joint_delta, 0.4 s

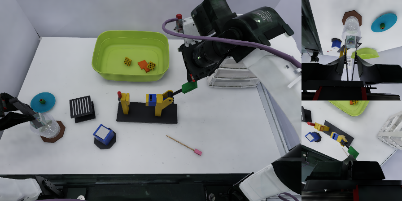R joints 30 98 111 -75 1 2, 319 -129 274, 43 22 -88, 46 -89 0, 0. L joints 39 89 76 -83 20 -79, 241 389 178, 15 -31 -94, 87 50 -2, 42. Camera -3 6 704, 49 -3 -87, -1 -100 3

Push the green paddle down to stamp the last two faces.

L489496439572497484458
